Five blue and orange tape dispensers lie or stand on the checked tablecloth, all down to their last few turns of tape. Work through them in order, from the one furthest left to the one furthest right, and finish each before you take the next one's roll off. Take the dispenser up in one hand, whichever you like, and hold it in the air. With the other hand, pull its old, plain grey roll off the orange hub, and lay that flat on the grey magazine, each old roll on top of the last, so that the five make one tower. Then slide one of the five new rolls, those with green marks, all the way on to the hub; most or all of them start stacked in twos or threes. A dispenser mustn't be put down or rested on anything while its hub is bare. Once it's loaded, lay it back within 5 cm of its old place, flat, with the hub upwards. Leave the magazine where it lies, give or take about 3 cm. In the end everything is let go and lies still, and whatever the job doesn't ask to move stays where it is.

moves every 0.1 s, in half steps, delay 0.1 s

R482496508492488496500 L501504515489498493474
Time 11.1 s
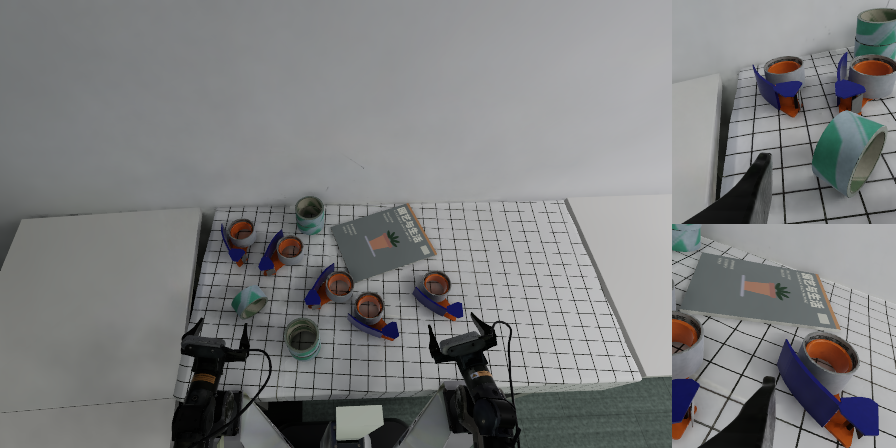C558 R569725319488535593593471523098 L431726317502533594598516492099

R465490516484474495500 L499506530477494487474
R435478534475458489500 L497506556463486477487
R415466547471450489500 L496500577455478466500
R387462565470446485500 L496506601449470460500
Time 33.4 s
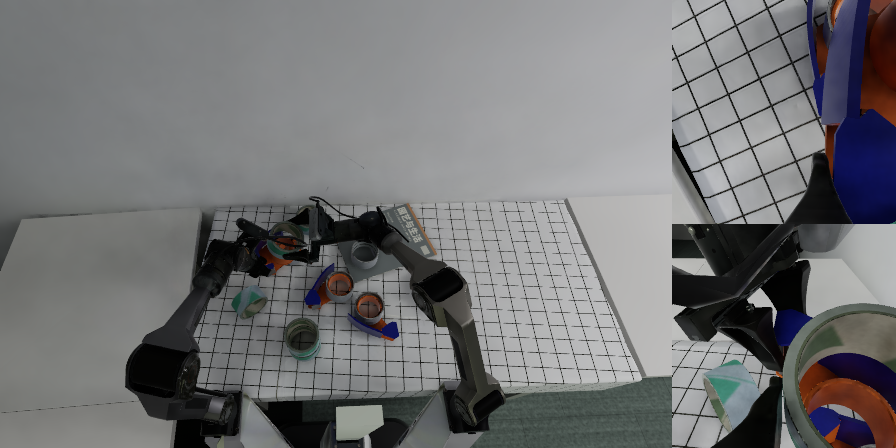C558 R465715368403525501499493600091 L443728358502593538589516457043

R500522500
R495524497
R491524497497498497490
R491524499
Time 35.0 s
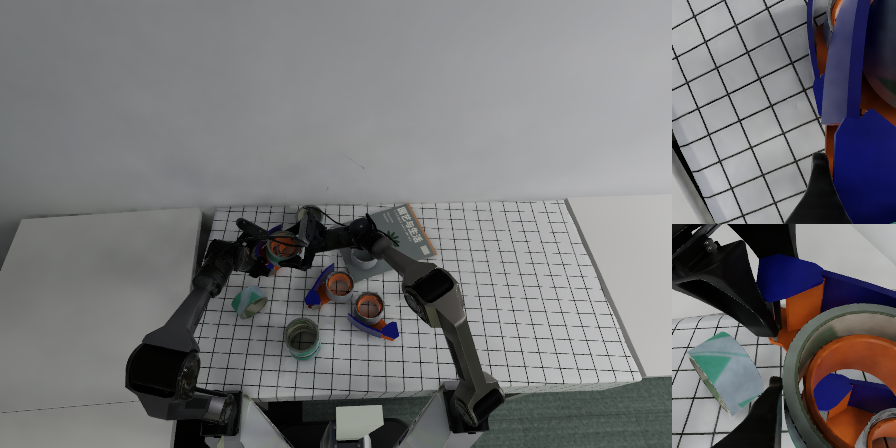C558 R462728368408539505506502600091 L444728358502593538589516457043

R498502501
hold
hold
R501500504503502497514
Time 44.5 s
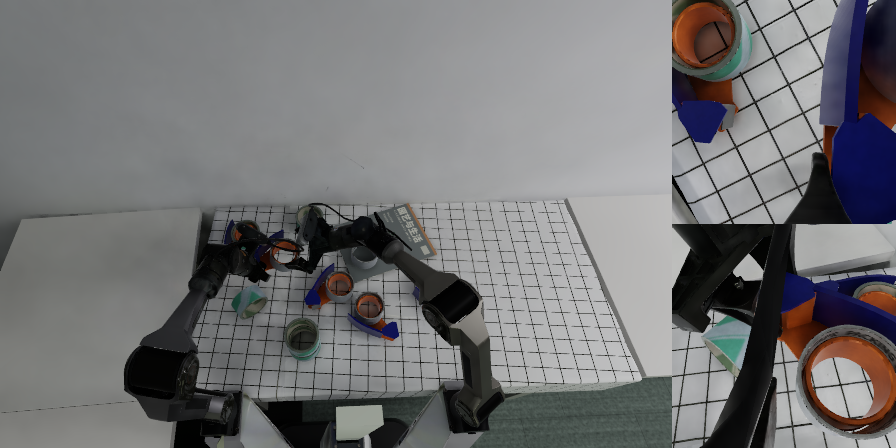C558 R470717363419557514517499599097 L444730355508593535587510452043

R498494501
hold
hold
hold
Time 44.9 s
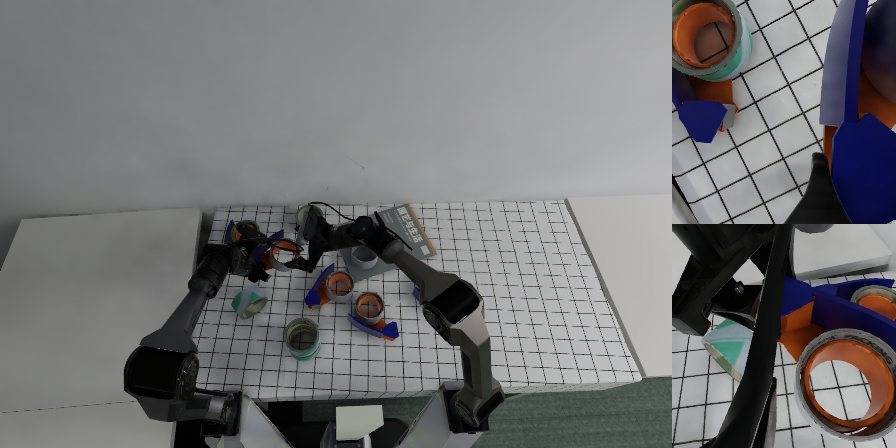C558 R470716363419556515517498599097 L444730355508593535587510452043

hold
R493514504501502502500
R486528509499504504500
R475552513
R466578511
R464586506
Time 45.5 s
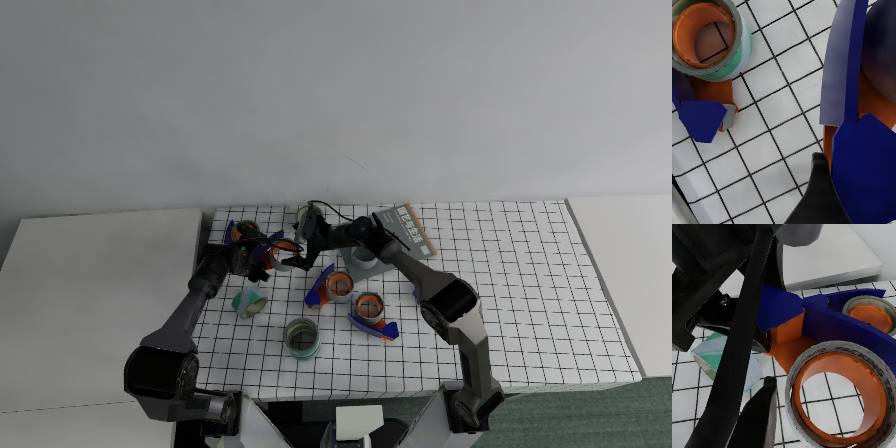C558 R468716365417553518519497598097 L444730355508593535587510452043

R468574504
R478548503
R486532503
R492522501
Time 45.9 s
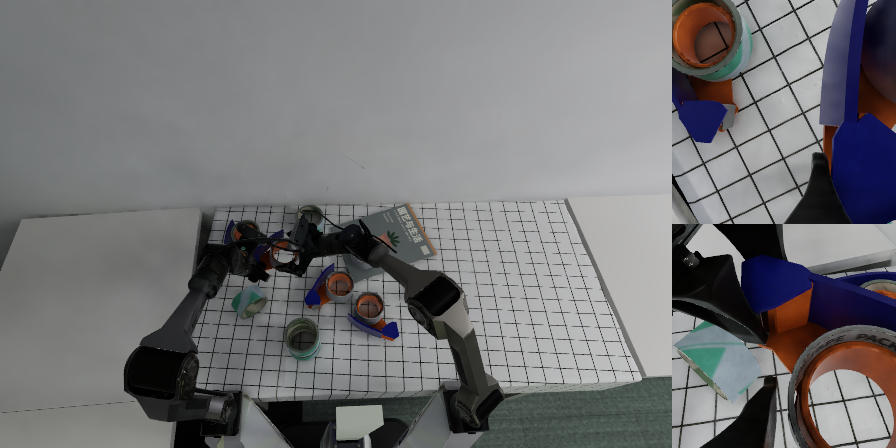C558 R463728366418554517519498598097 L444730355508593535587510452043

R496518501
R498518501
R500516500
R499516498497500499460
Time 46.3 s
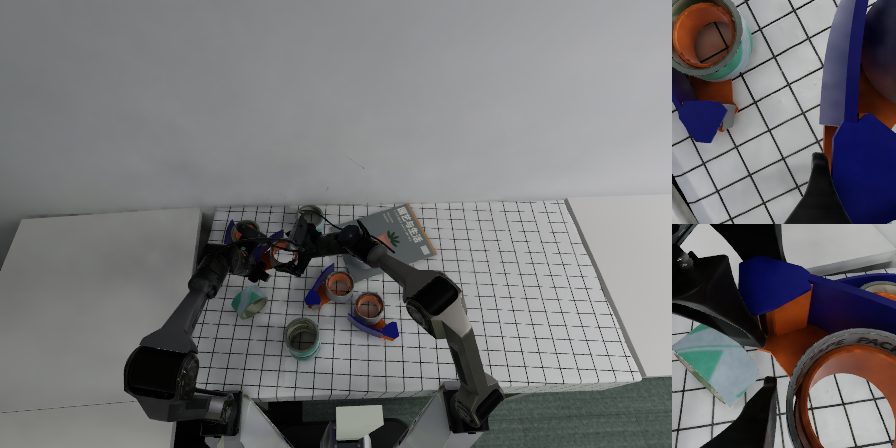C558 R462728366417554517519498598097 L444730355508593535587510452043

R499518498497500499460
R500516500497500499460
R502514499499500498460
R502514499499500498460
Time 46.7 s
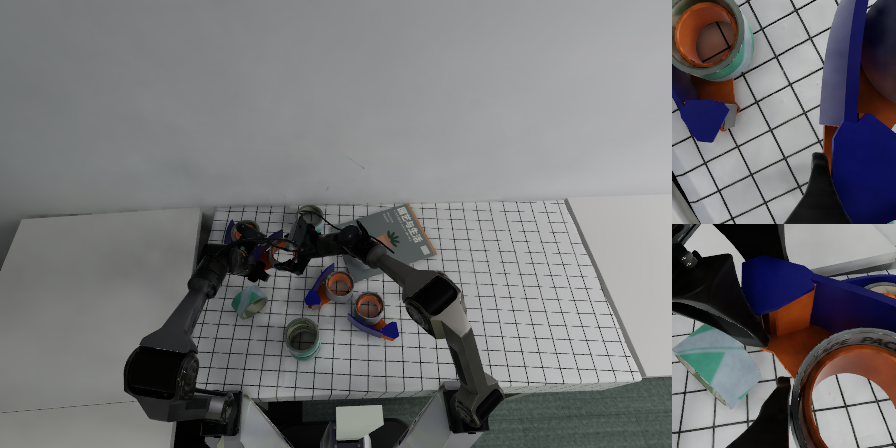C558 R461728366417553517519498598083 L444730355508593535587511452043

R504504501
R508496504
R511476501
R513456500
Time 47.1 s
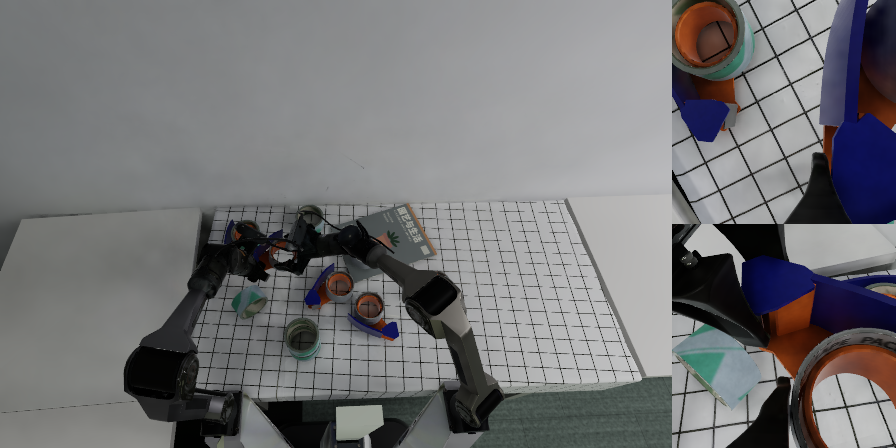C558 R461728366417553517519498598083 L444730355508593535587511452043

R518430503
R520406502
R533390504499502503490 L496502499
R544388506501504502490 L496504499
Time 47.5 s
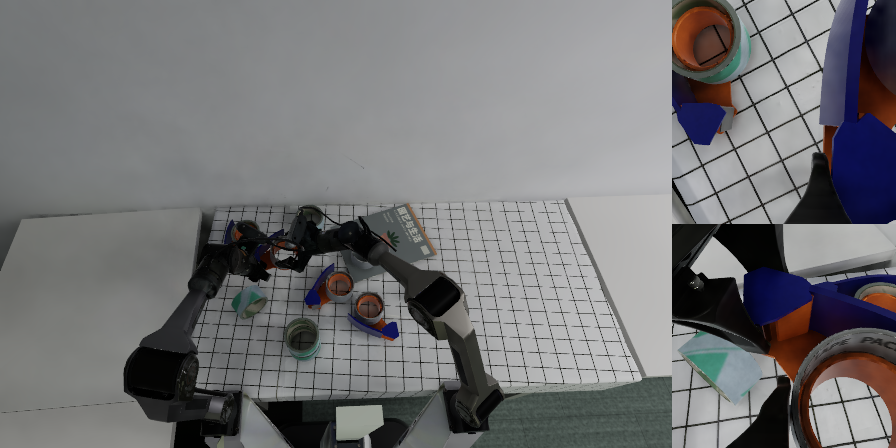C558 R463723366419556516519499598083 L445729355509593535587510452043

R582424519500510500490 L497504499
R618456530497516497490 L497504499
R649500537496520493490 L497504499
R668530541494522489490
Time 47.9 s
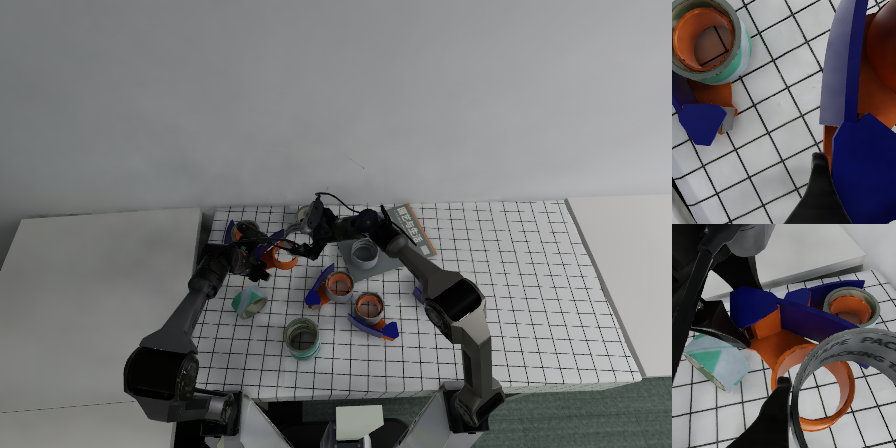C558 R476713371421557521526500597083 L445729355509593535587510452043

R669554539496522489490
R664566538499524490490
R644570534501522491490
R628568531503520491490
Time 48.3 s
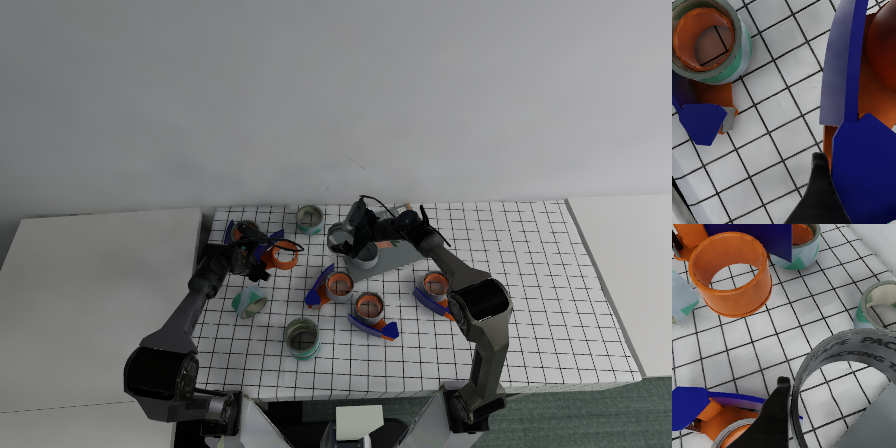C558 R504726377429564529538502592083 L445729355509593535587510452043

R589552525504514494490
R556544517503510497490
R526528508
R511518501
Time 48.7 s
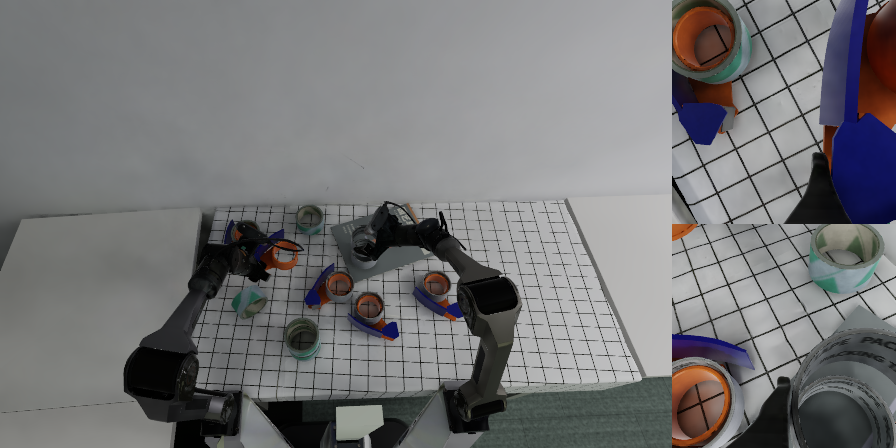C558 R519736382434567535546498589083 L445729355508593535587510452043

R504504499
R504496499
R502494499
R504494499
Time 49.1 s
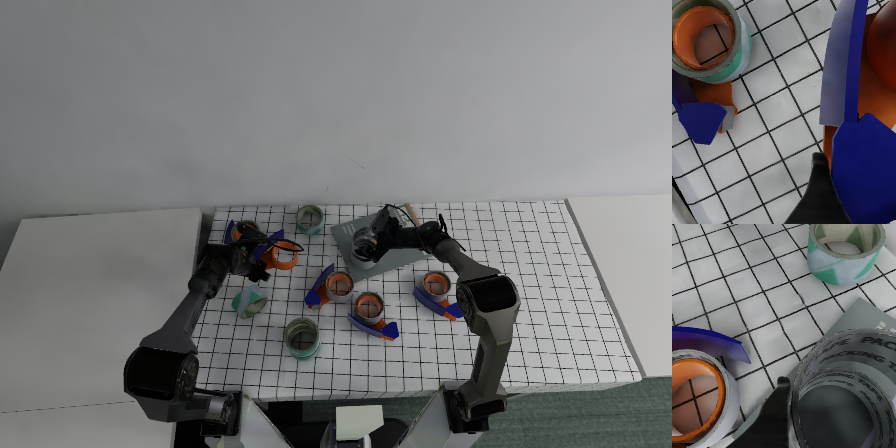C558 R519738382435567536546498589083 L445729355508593535587510452043

R504494499
R504494499
R502494499
R502492499
R500492500
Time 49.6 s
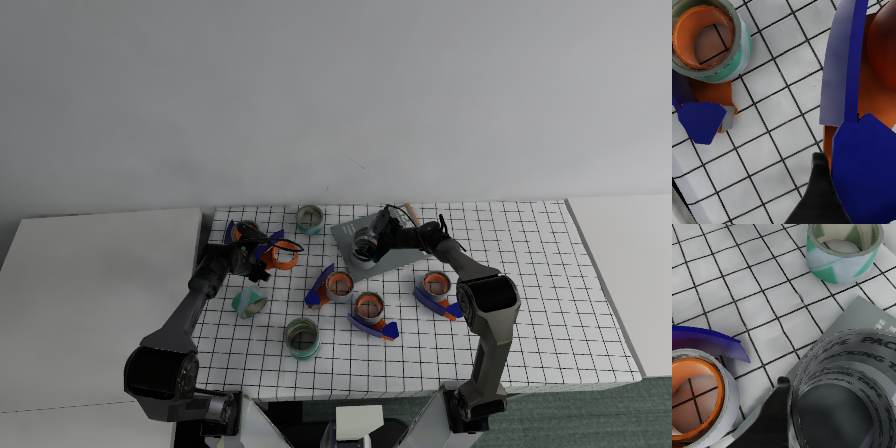C558 R520739382435567536547498588083 L445730355508593535587510452043

R500494500
R497494499
R497494499
R497494499
R497496499
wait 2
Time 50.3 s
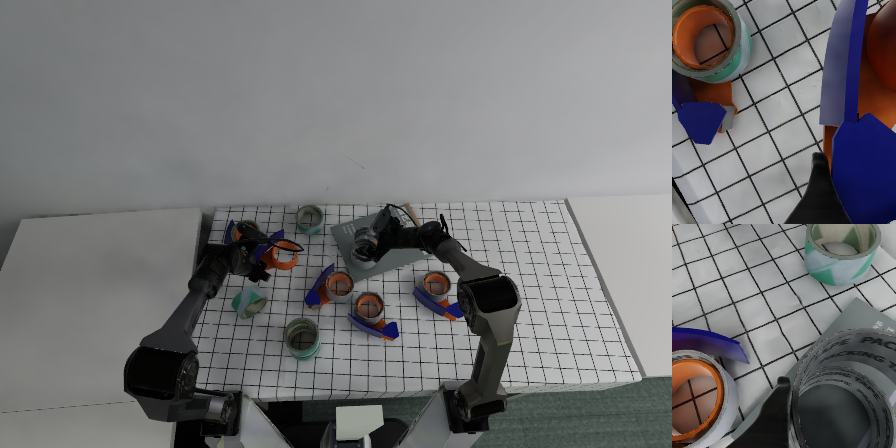C558 R520738382435566536547498588083 L445730355508593535587510452043

hold
R495510497499498496490
R492522494498498494490
R492528496500500494490
R496536499500500494490
R501536502500500494490
R503534501
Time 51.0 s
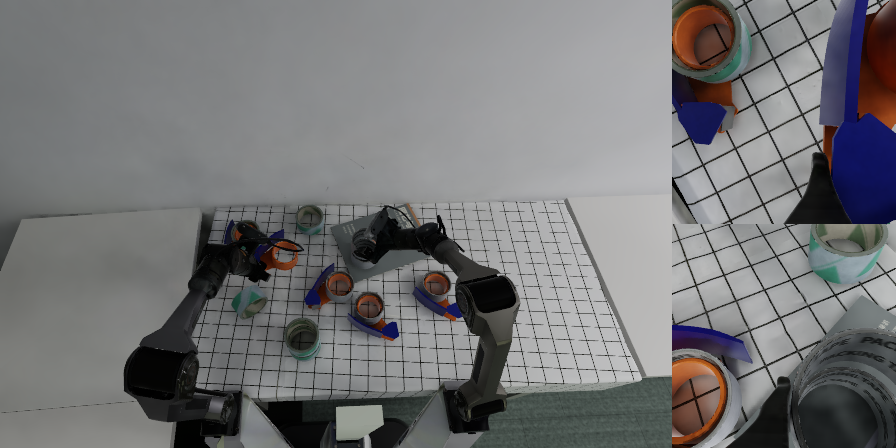C558 R519740381435567536546497589083 L445730355508593535587510452043

R503526501
R503522501
R501518504
R503518503
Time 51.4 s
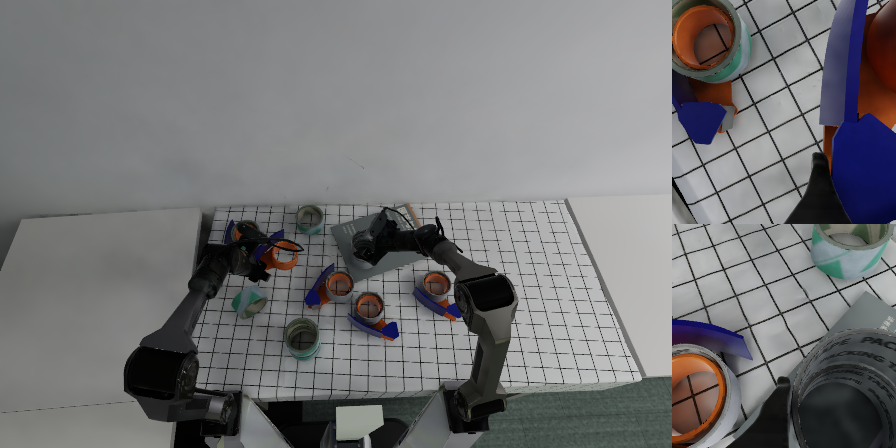C558 R518741381435567536546497589083 L445730355508593535587510452043

R503518501499502496516
R501516502499502496516
R501514502499502498513
R503510501
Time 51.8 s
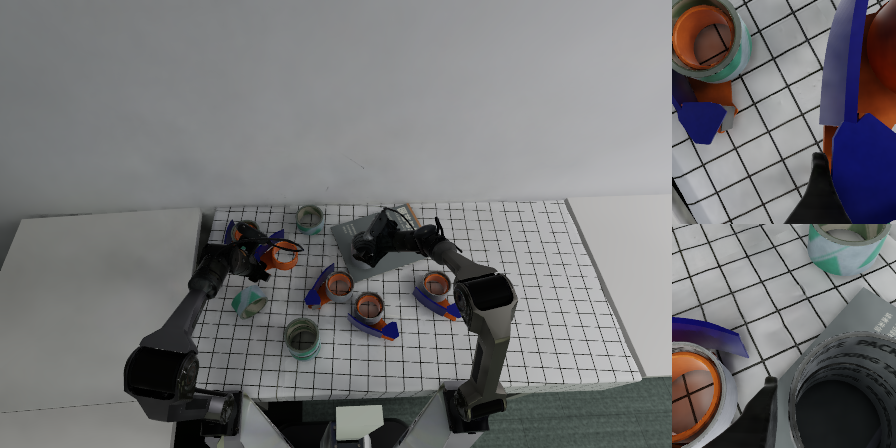C558 R519742381436568536547497588096 L445730355508593535587510452043

R502506499
hold
hold
R503498501
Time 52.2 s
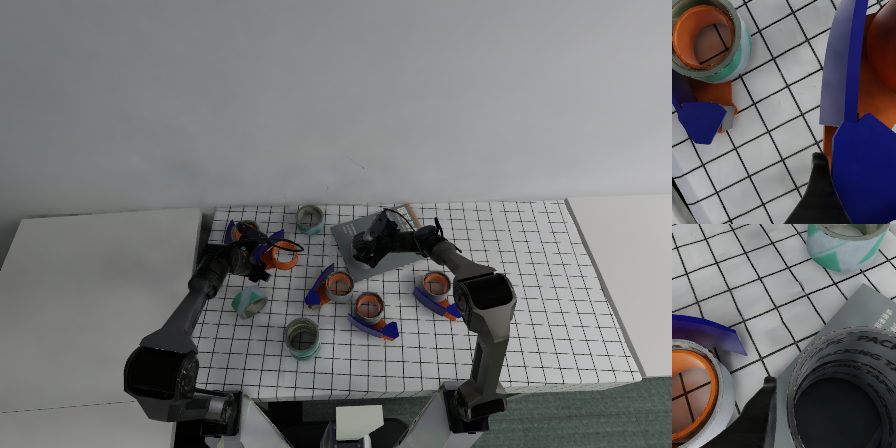C558 R519743381437568536547497588097 L445730355508593535587510452043

R506494500
R511476496
R516456491
R527428485
R534408480
R514418491496502499500
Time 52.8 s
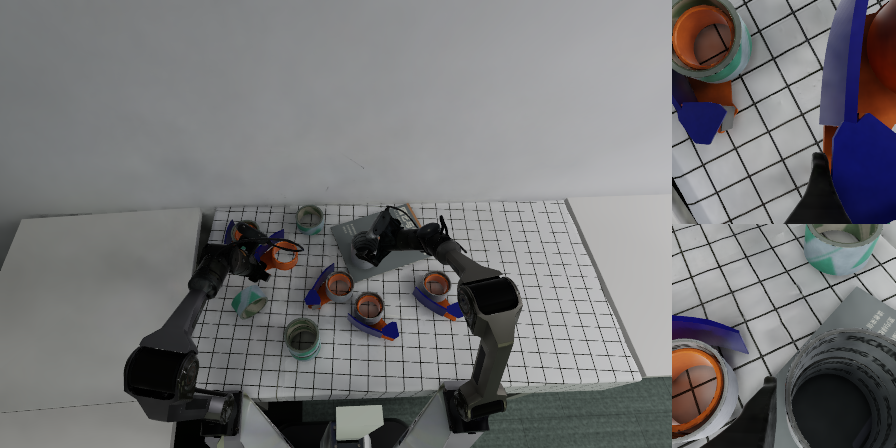C558 R522738380437569537547496588097 L445730355508593535587510452043

R492434503493504498500
R459462528492510494500
R434482543491516492500
R411506561491522492500
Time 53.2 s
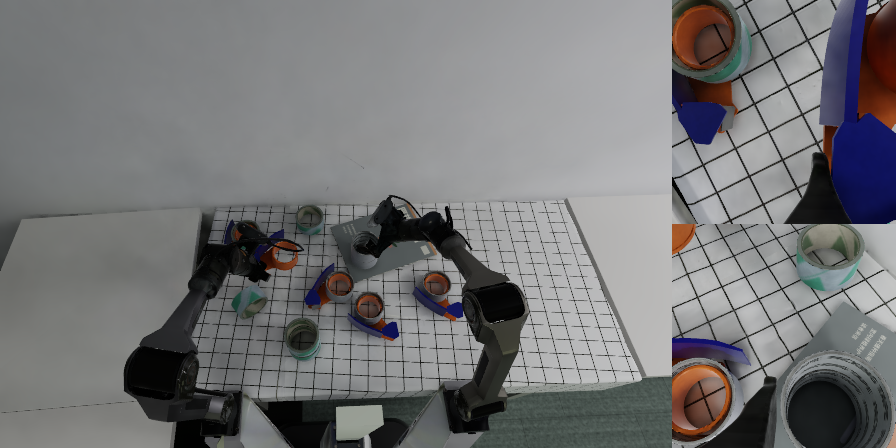C558 R520729382439571536550499586097 L445730355508593535587510452043

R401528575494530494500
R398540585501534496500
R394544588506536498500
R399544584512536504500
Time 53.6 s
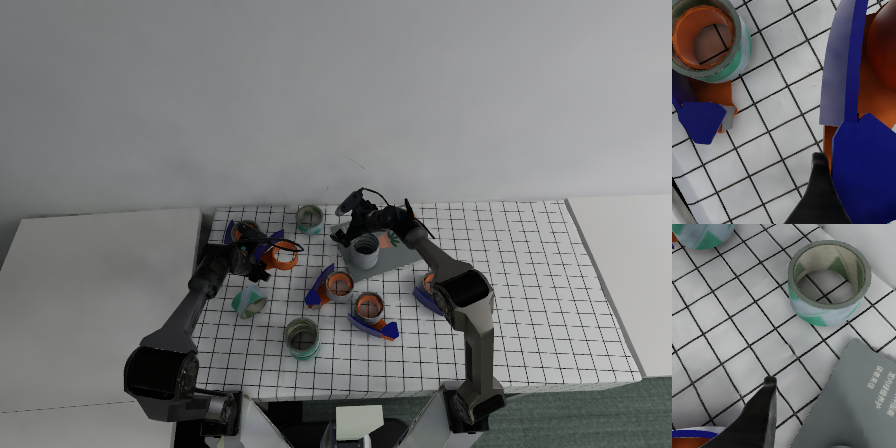C558 R502735393448575541562500579097 L445730355508593535587510452043

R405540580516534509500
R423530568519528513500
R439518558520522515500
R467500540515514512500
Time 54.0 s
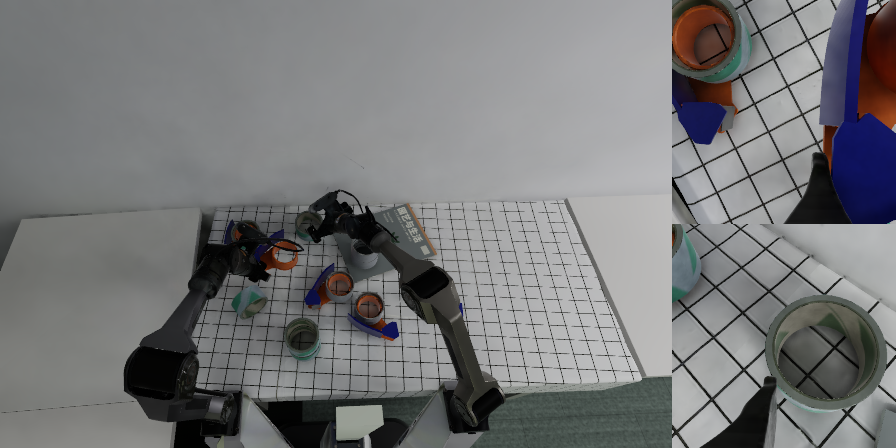C558 R485746403454571553574498568097 L445730355508593535587510452043

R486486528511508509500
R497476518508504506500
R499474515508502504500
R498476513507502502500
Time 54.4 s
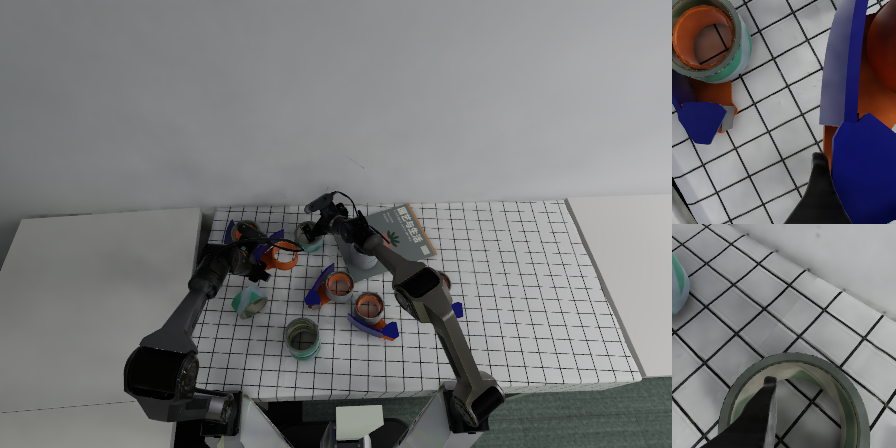C558 R483748405454568557576498565097 L445730355508593535587510452043

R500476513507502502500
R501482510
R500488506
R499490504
